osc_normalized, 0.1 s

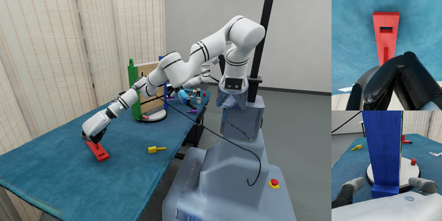R 433 -171 99, 14 96 -25, 99 -16 -5, 79, tips -5 77 140, -13 144 153, -15 87 76, -34 79 72, -51 80 66. L 523 431 77, 45 -26 -85, 48 88 -1, 23, tips 1 93 121, 21 118 149, 21 87 84, 37 78 73, 54 80 67. Camera 1 906 486, 34 -85 -40, -93 -37 -1

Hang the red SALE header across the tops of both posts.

[0.000, 0.000, 0.000, 0.000, 0.000, 0.000, -0.64, 0.000, 0.000, 0.000, 0.000, 0.000, 0.000, 0.000, 0.000, 0.000, 0.000, 0.000, 0.000, 0.000, 0.000, 0.000, 0.012, -0.004, -0.022, 0.000, 0.000, 0.000, 0.43, 0.000, 0.000, 0.000, 0.000, 0.000, 0.000, 0.000, 0.000, 0.000, 0.000, 0.000, 0.000, 0.000, 0.000, 0.000]
